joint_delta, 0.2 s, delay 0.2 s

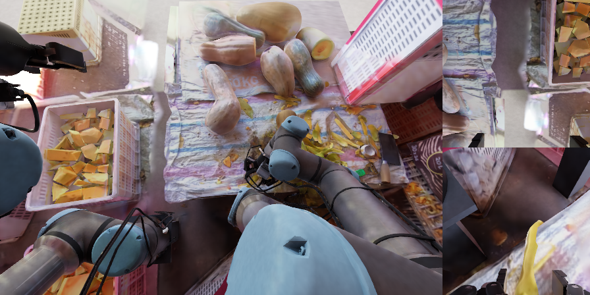R joints 62 -100 154 -117 -85 10, 186 -162 34, -34 28 -89, 63 78 1, 52. L joints 73 -126 112 -104 -81 -15, 377 302 471, 49 0 -87, -1 100 0, 88. Camera 70 -1 800, 33 -5 -94, -6 -100 3

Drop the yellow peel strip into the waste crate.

R504530521449502504496
